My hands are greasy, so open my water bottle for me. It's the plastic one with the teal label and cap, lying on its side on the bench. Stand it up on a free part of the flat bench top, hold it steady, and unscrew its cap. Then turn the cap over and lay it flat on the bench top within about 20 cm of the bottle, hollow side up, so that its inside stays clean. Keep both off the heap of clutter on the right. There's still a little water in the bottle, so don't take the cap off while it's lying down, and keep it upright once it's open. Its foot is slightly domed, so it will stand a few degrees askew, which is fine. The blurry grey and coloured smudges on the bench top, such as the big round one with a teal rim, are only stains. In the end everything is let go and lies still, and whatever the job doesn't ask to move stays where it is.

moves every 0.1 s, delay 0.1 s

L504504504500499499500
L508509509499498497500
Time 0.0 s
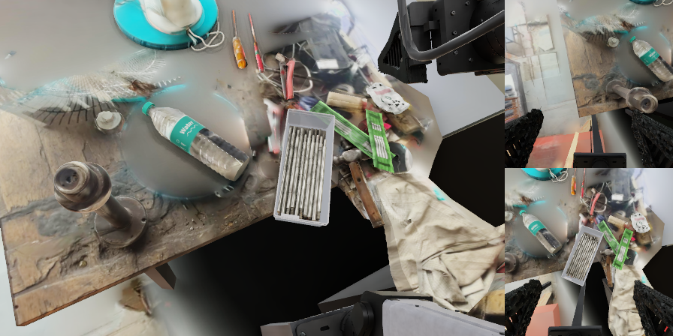C563 R556563320491587548598499521094 L423566286489588546597501522094

L514517517498495495500
L518523525498493493500
L516523525499491494500
L514524527499489493500
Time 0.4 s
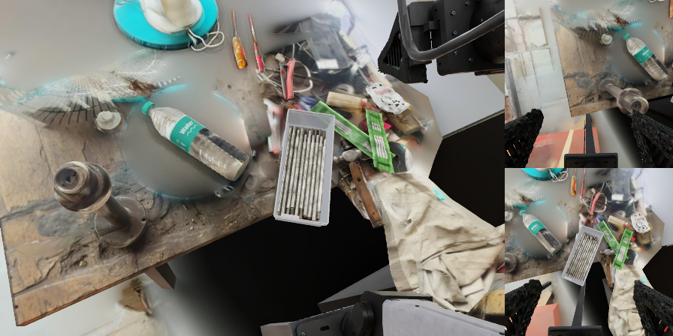C563 R556563320491587548598499521094 L429571290494590543597496523094

L515523529500488493500
L517524531499488493500
L519526532499488493500
L519527532499487492500
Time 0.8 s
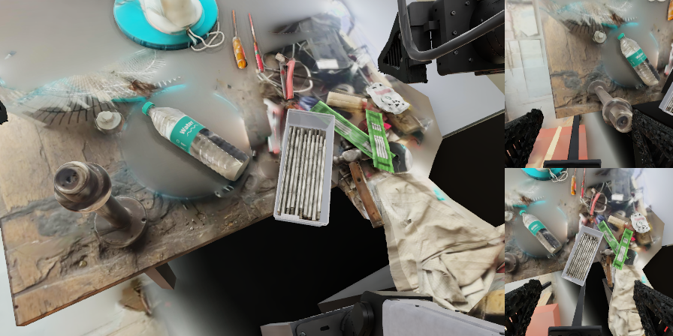C563 R556563320491587548598499521094 L435579298498592539595489530094

L518526531499487492500
L519527532499487492500
L520527532499488492500
L521528531499488492500
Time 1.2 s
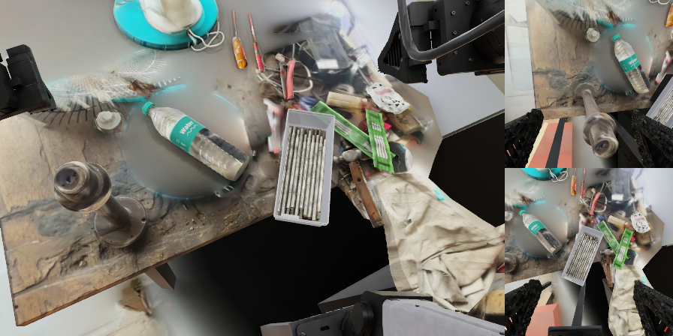C563 R556563320491587548598499521094 L442587307502593537591483539094

L521529530499488492500
L522531530498488493500
L523531529498489493500
L523533527497489493500
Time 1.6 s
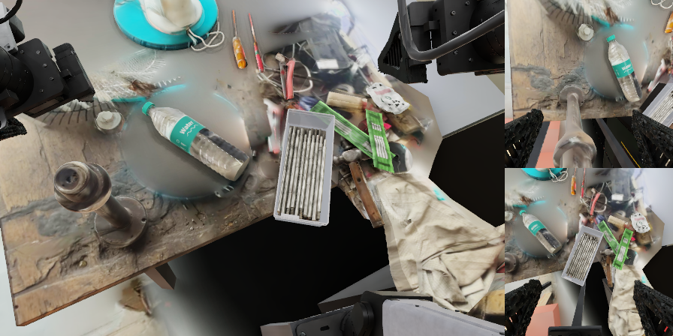C563 R556563320491587548598499521094 L449597316505594534585478547094

L522533526497489493500
L522534525496489494500
L523535526496489494500
L523533527496489494500
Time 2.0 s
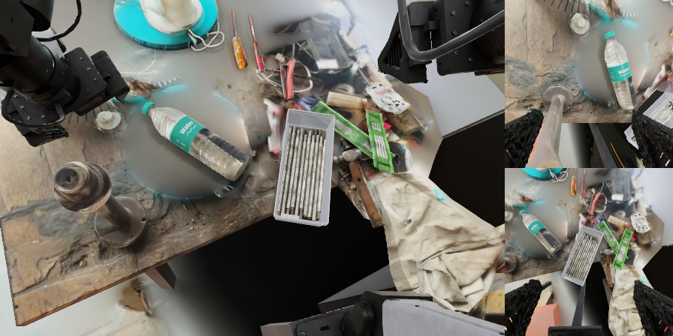C563 R556563320491587548598499521094 L455608322507595529580477556094

L523529529498489494500
L523526531499489494500
L525526530499489494500
L526527529498489494500
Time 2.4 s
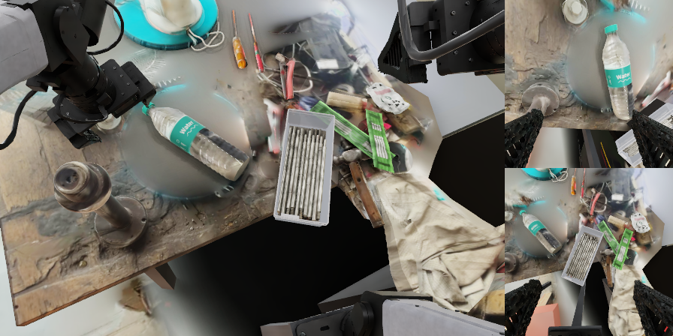C563 R556563320491587548598499521094 L462621330509597524572477565094

L526529528497489493500
L526530527496489493500
L525529526496490493500
L519520518497492494500
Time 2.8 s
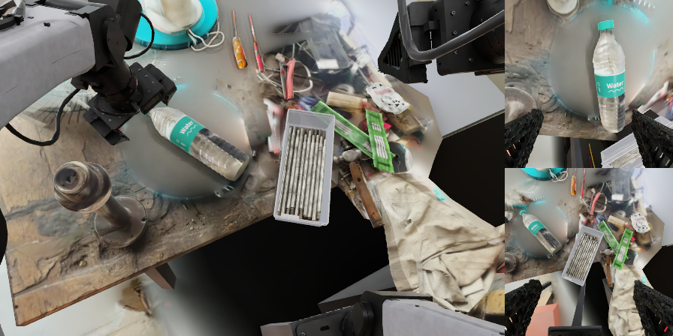C563 R556563320491587548598499521094 L468630337511597521566477572094

L518517515498493495500
L517515513498494495500
L517516515498494495500
L516517512497495495500
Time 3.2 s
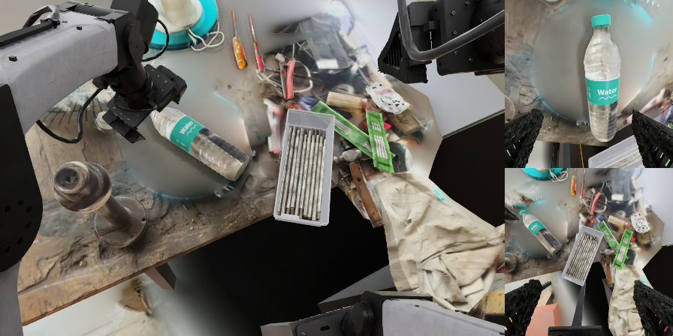C563 R556563320491587548598499521094 L472636342513597520561476576094

L514516509497496496500
L512512507497496497500
L511510506498497497500
L510509506498497497500
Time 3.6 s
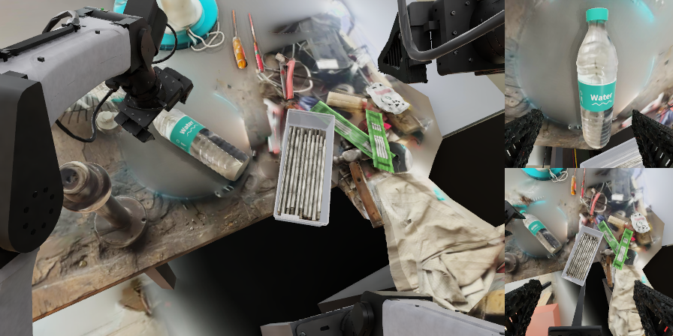C563 R556563320491587548598499521094 L475640345514597519557476579094

L510510505497498497500
L510510505497498497500
L510511503497498498500
L508509500496498498500
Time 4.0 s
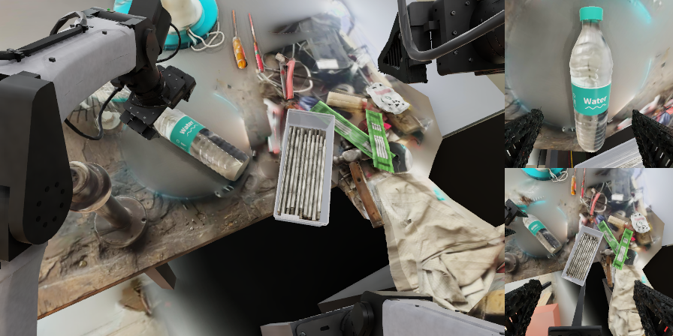C563 R556563320491587548598499521094 L477642347516597519555475580094

L507507499497499498500
L505505498497499499500
L505505497497500499500
L505505497497500499500
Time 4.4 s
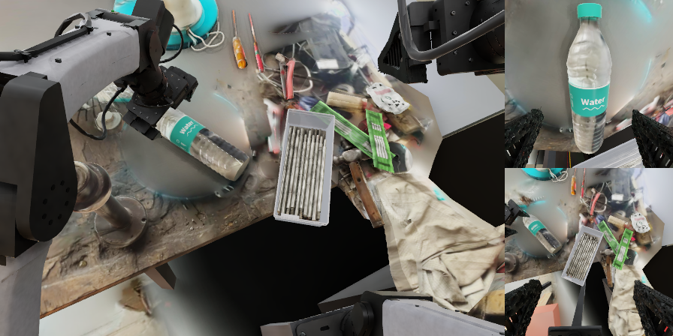C563 R556563320491587548598499521094 L477642348516597519554475580094

L504505497497500499500
L504505497497500499500
L505505497497500499500
L505505497497500499500
L504505497497500499500
L504505497497500499500
L505505497497500499500
L505505497497500499500
L504505497497500499500
L504505497497500499500
L505505497497500499500
L505505497497500499500
L504505497497500499500
L504505497497500499500
L504505497497500499500
L505505497497500499500
L505505497497500499500
L504505496497500499500
L504504497497500499500
L503504497
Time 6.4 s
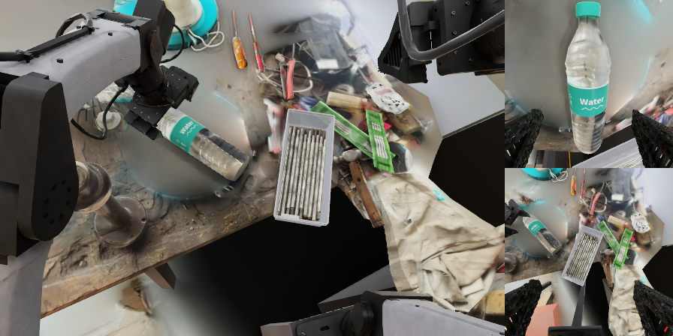C563 R556563320491587548598499521094 L478642348516597520554475580094

L503504497
L502505496
L502505496
L504508496497499499500
L506511497497499499500
L509520498497499499500
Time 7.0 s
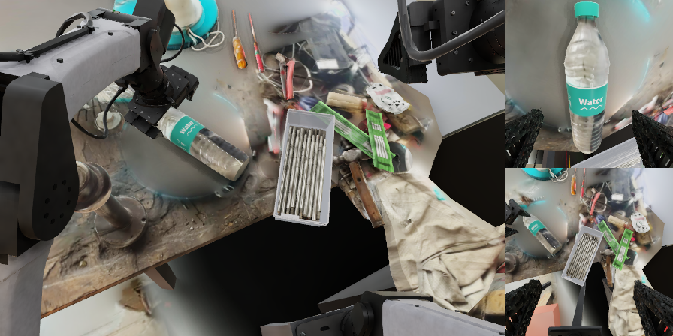C563 R556563320491587548598499521094 L478642348516597520554474580094

L512528498497499500500
L514534501
L514537503
L511536505
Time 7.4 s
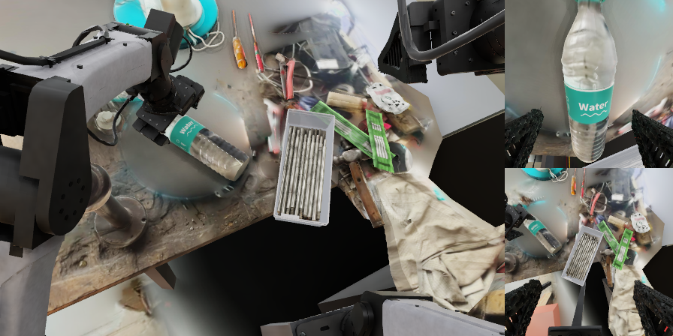C563 R556563320491587548598499521094 L482651348517597517554477581094

L507532506
L505526507
L505520508
L505515508
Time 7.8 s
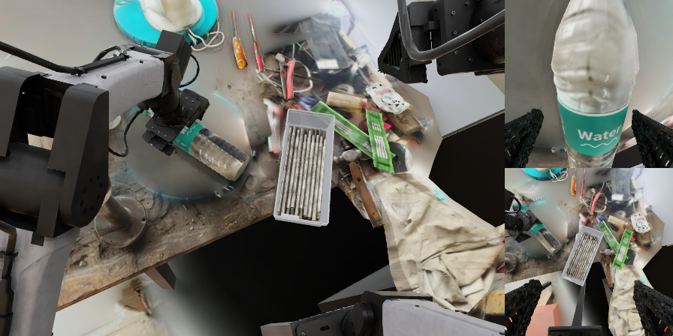C563 R556563320491587548598499521094 L483659348517597516554478581094

L505513507
L504512505
L504512504
L503513504
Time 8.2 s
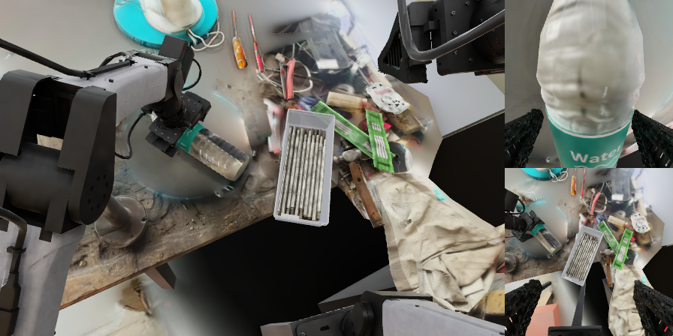C563 R556563320491587548598499521094 L484662349517597517554477581094

L504513504
L503511503
L503508502
L502505502
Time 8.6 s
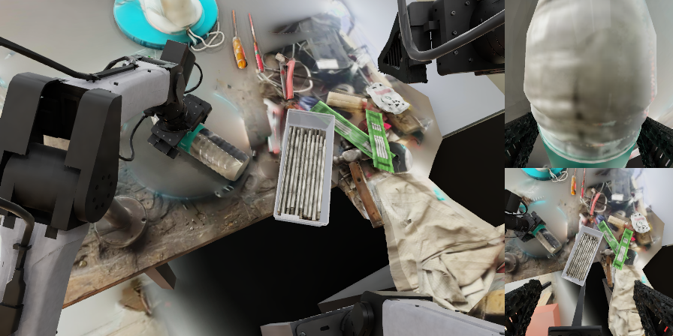C563 R556563320491587548598499521094 L484665350517597517553477581094

L502504502
L502504502
L502504502
L502504500
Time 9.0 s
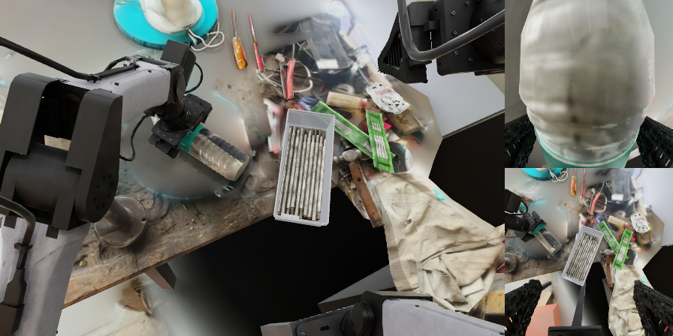C563 R556563320491587548598499521094 L485665351517597517553476581094

L501504499
L501504499
L501504500
L501504499
L500504500
L500503500
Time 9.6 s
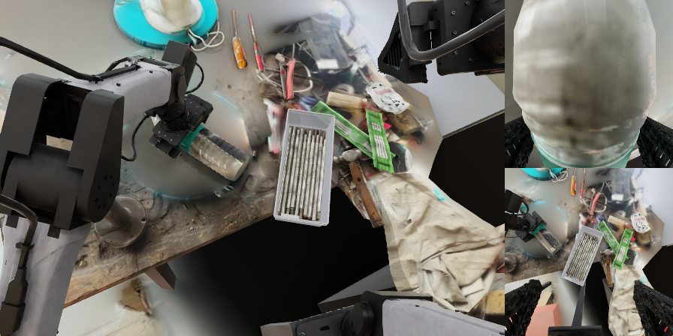C563 R556563320491587548598499521094 L485665351517597517553476581094

L500502500
L500502500
L500502500
L500502500
L500502500
L500502500
L500502500
L500502500
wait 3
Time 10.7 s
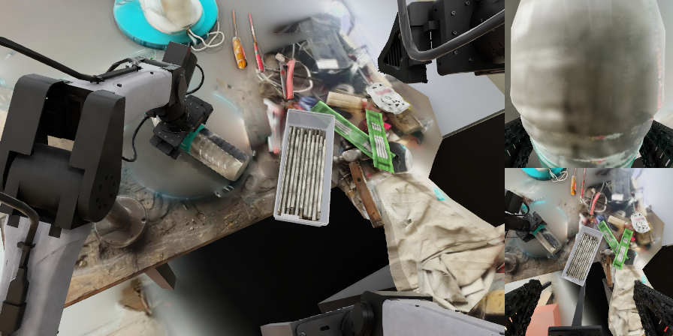C563 R556563320491587548598499521094 L485666350517597517553477581094

hold
hold
L499500500500500500460
L499500500500500500460
L499500500500500500460
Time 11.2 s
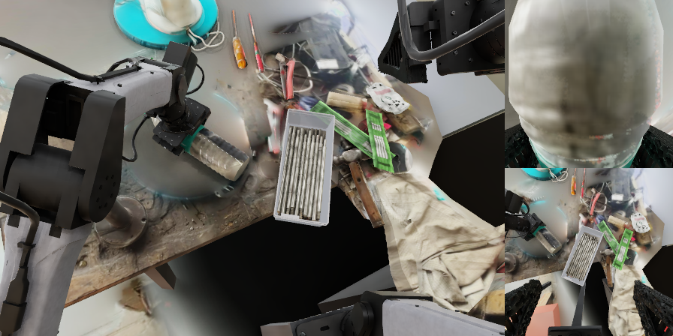C563 R556563320491587548598499521094 L485666351517597517553476581072

L499500500500500500460
L499500500500500500460
L499500500500500500460
L499494500
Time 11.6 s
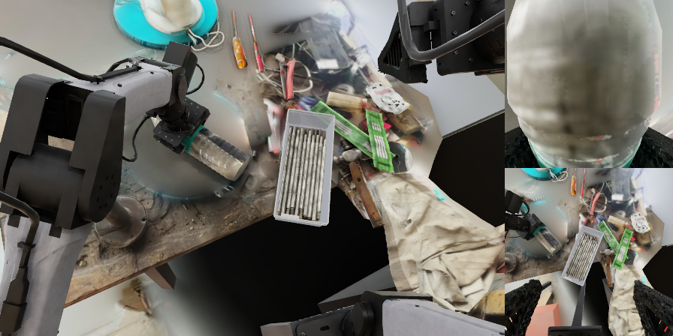C563 R556563320491587548598499521094 L485666351517597517553476581068

L500489500
L501477499502502501490
L502465499504504501490
L505455498509508503490
L507445496514513504490
L510438498519516505490
L512436506524518505490
L512439509527519505490
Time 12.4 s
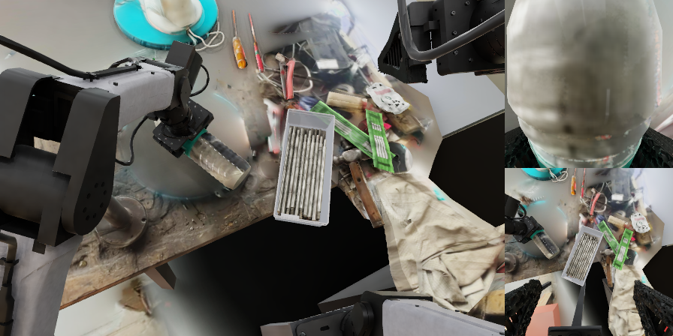C563 R556563320491587548598499521094 L488657345515596522563473573068

L510444509527519506490
L510447508527519507490
L511447509528518507490
R497501501499502502481 L511446509529518507490
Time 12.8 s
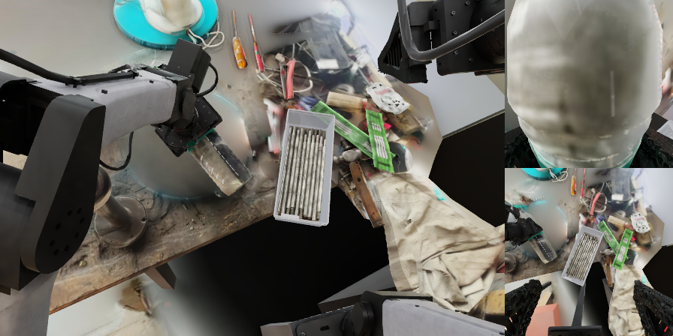C563 R556563320491587548598499521094 L491649343515592536576466555068

R495503502498504503481 L512445510530517507490
R489506504496509507490 L512444511531516508490
R483509505494514510500 L512445511531516508490
R478511507493519513500 L512445511531515508490
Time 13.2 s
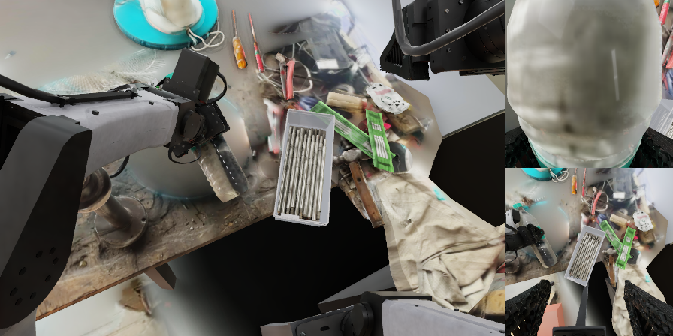C563 R554564320489588546598502518075 L494643341515586549585464538068

R477512507492523514500 L512445511532514507490
R478513508491525515500 L512444510532513507490
R478514509490527514500 L512443509533513508490
R478514510490528514500 L513443510534512508490
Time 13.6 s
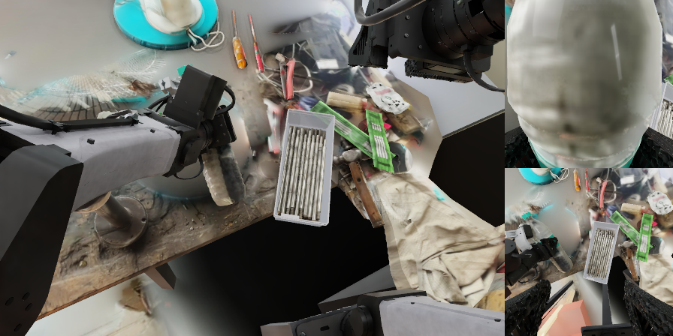C563 R545568322485591540598517498075 L498637339517576563593466516068

R477513510490528513500 L513443510535512508490
R478512510491528513500 L513445509535510507490
R478510510491529512500 L513445508535510507490
R478509510491529511500 L513445507536508507490
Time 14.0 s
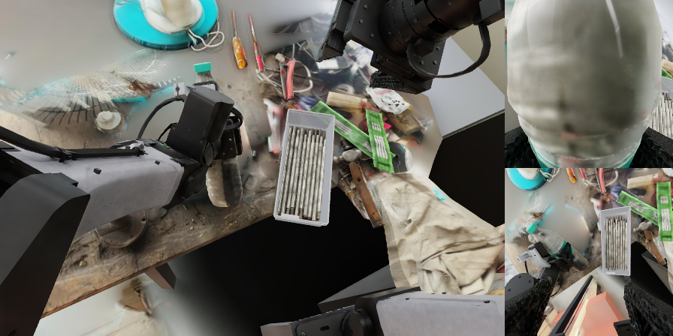C563 R538573324483593533594526476075 L501634338518565574596473500068

R477509511491529510500 L514445507537508506490
R477507511492529510500 L514446506538506506490
R477506511492529509500 L514449506538505505490
R477506511491529508500 L513457504537504506490
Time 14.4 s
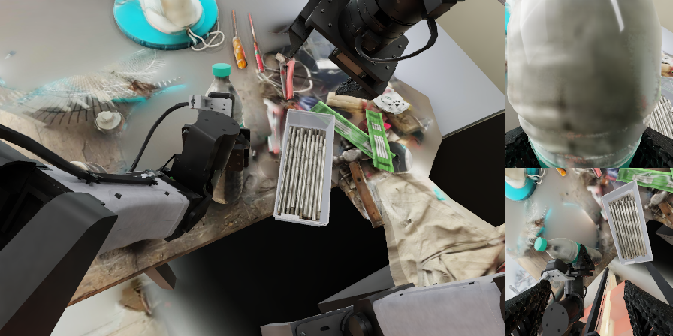C563 R530578326482595526582530451075 L506630336522548585597484484068

R477507511491529508500 L511467501535502506490
R477509510490530507500 L507475499531501506490
R477509508490530506500 L506476499529500504490
R477508508490529505500 L502478501524499501490
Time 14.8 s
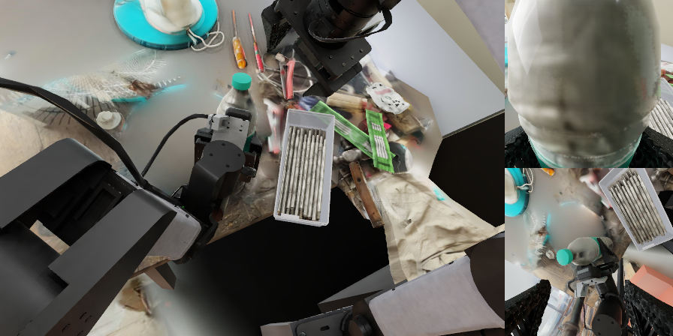C563 R522581330481596522565529429075 L510630335523530593597497476068

R481507506491527504500 L499481501520498498490
R487506503492523503500 L497481501516498497490
R490505501492520502500 L497482501513498497490
R492504500493517501500 L498484501511499497490
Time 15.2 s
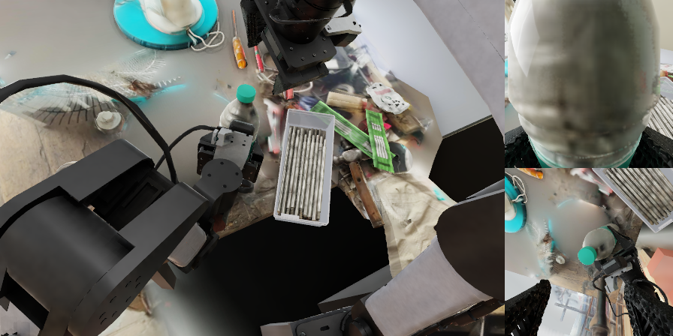C563 R515584333480596519544526414075 L511633336523519595597502476068

R493504500493514500500 L498487500509499498490
R494505498493512500500 L499490500508499498490
R496504497494511499500 L499492500507499499490
R496505494493510499500 L499495500506500499490
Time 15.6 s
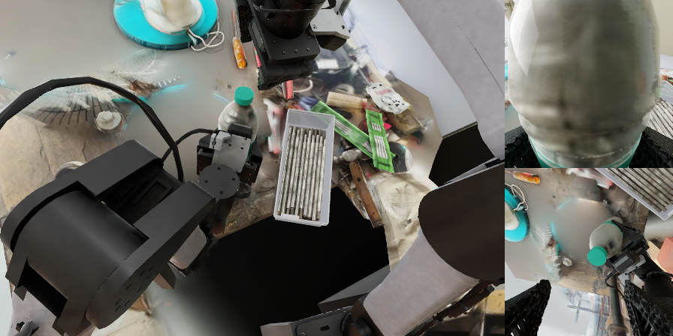C563 R512585335480596518535524409075 L511633336523515596597501477068

R495504494493510499500 L499498500504500500490
R498504494494508498500 L499498500503500500490
R501504493494506498500
R503503492495504497500
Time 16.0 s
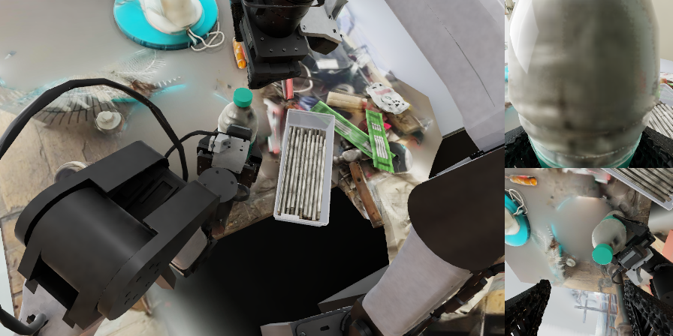C563 R510586336480596518528523407075 L511633336523512597597500477068

R504502492495503497500
R504502492495502497500
R504502492495502497500
R504502491495502497500
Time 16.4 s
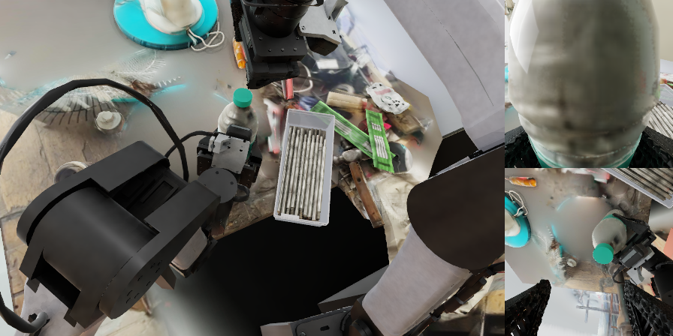C563 R509586336479596518526523406075 L511633336523512597597500477068

R504503491495502497500
R504503491495502497500
R504503491495501497500
R504503491495501497500
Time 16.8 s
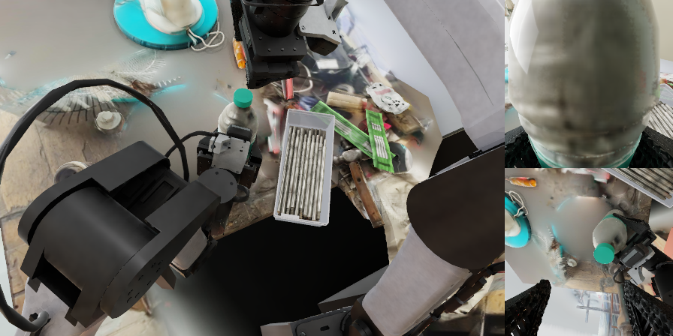C563 R509586336479596518526523406075 L511633336523511597597501477068

R504503491495501497500
R504503491495501497500
R504503491495501497500
R504502492496501497500
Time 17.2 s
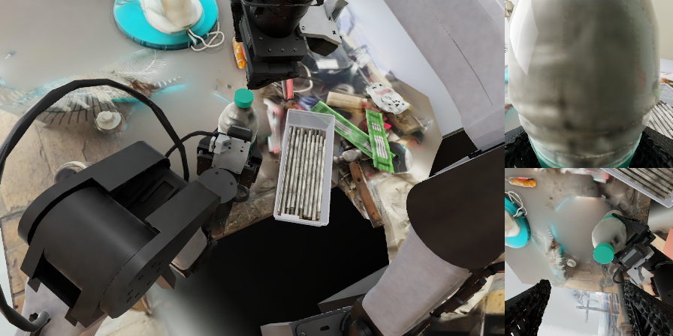C563 R510586335480596517526522406075 L511633336523511597597502477068

R503501494497501498500
R502501496
R502500498
R502500498
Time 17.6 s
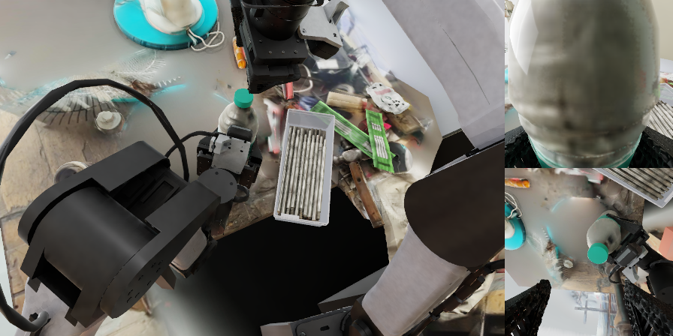C563 R510587334481597515526519405075 L511633336523511597597502477068

R502500499
R502500499
R502500499
hold
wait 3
